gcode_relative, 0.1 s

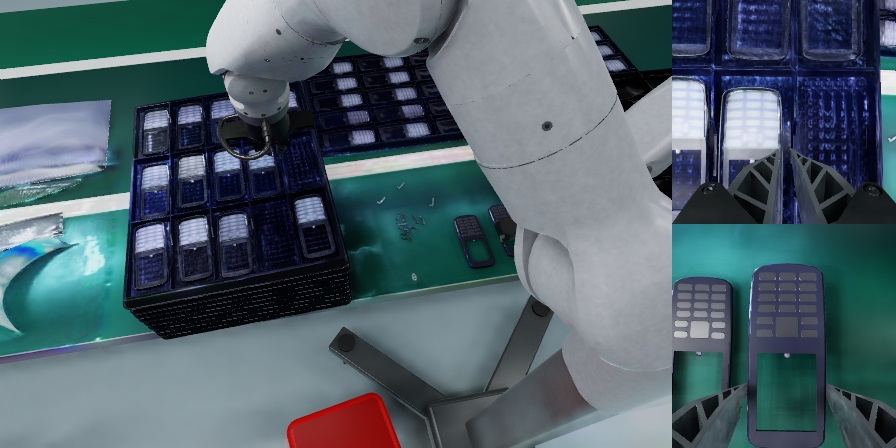R 263 25 37, 26 0 -97, 0 -100 0, 51. L 413 459 189, 26 0 -97, 3 -100 1, 8. Camera -125 440 762, 55 -9 -83, -17 -99 -1

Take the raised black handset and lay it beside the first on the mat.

T1 G91 G1 X1.1 Y-0.3 Z-3.3 A-0.1 B-0.4 C0.3 S36.4
T2 G91 G1 X0.0 Y-0.3 Z-4.4 A0.0 B0.0 C0.0 S7.2
